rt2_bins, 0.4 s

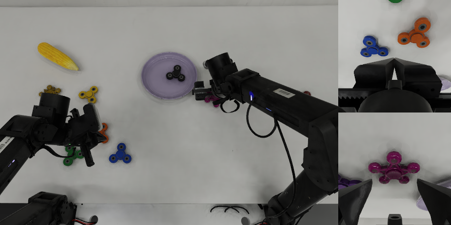R 388 -153 17, 45 3 -89, -7 100 0, 75. L 204 197 60, 19 -46 -87, 92 40 -1, 0. Camera 4 -6 700, 41 1 -91, 0 -100 -1

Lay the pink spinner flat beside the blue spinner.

0 128 128 128 129 128 128 47 128 128 128 128 128 128 255
